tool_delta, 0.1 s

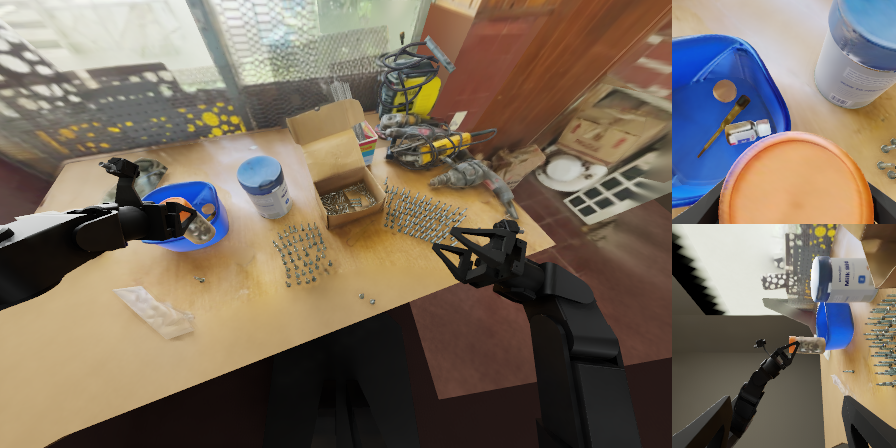R 208 316 146, -85 -1 53, -1 100 1, 64. L -347 350 228, 3 73 68, 100 -1 -4, 62. Base. Camera 568, 1 87 50, 100 -1 0

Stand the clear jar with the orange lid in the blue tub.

R500500500500500500501 L506485504504499497459 B500500500
